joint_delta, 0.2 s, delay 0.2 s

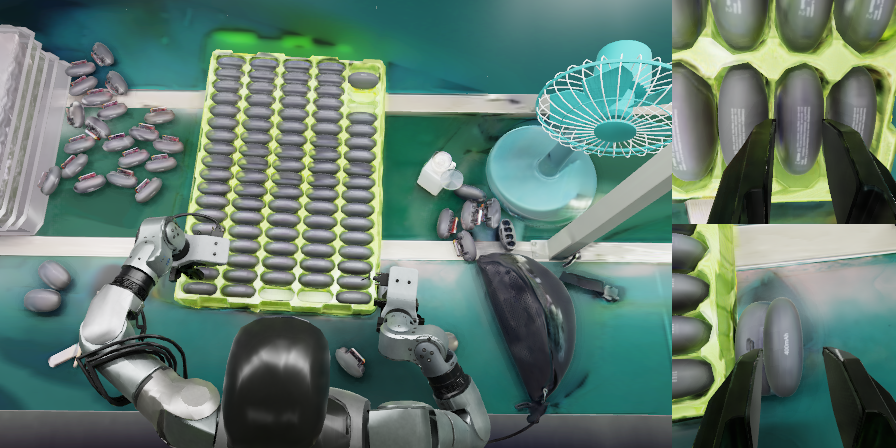R joints -16 -36 7 -38 99 56 -79, 240 -167 61, 61 -11 -79, -12 -99 5, 31. L joints -68 69 -67 18 -13 15 -75, 275 219 34, -12 -22 -97, -99 0 12, 24. Camera 13 -45 1083, 33 0 -94, 5 -100 1

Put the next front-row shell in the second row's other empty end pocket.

R496503510514475504526510 L497498495498504501497515
